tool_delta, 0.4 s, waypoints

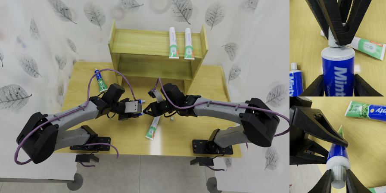R 20 779 323, -78 62 4, 56 67 50, 16. L -32 811 325, 73 69 4, -1 7 -100, 34. Camera 924, 1 89 46, 100 -1 0

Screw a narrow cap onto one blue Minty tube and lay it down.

R502501502501500584485 L501497500501500502480
